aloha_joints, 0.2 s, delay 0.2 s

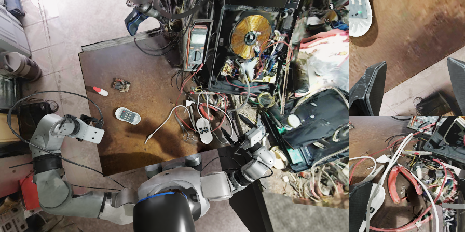R joints 18 -15 -72 -39 22 46 82, 161 -287 106, 90 35 -27, 35 -94 -4, 82. L joints -120 76 -126 27 -36 -39 -87, 277 236 105, -10 -13 -99, -81 59 0, 54. Camera 199 -59 705, 8 -3 -100, -26 -96 1
[-2.101, 1.327, -2.193, 0.477, -0.637, -0.682, -1.518, 0.65, 0.313, -0.267, -1.255, -0.677, 0.376, 0.811, 1.432, 1.00]

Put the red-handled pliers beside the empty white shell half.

[-2.104, 1.339, -2.218, 0.478, -0.636, -0.718, -1.520, 0.66, 0.313, -0.267, -1.255, -0.677, 0.376, 0.811, 1.432, 1.00]
